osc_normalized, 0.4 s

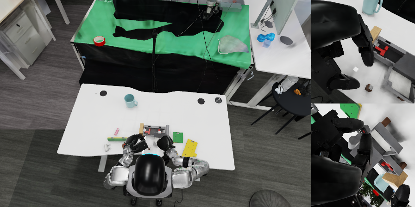R 254 -81 67, 32 -23 -92, 54 84 -2, 11, tips -8 76 129, -6 97 127, -48 45 63. L 242 65 80, -2 -57 -82, -100 5 -1, 34, tips 5 -67 132, 5 -106 131, -40 -46 63. Camera -133 -16 1255, 51 1 -86, 5 -100 2

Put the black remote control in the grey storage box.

[0.048, 0.134, 0.010, -0.006, 0.004, -0.188, 1.00, 0.000, 0.000, 0.000, 0.000, 0.000, 0.000, 0.000, 0.000, 0.000, 0.001, -0.005, 0.004, 0.000, -0.005, 0.001, 0.20, 0.000, 0.000, 0.000, 0.000, 0.000, 0.000, 0.000, 0.000, 0.000]
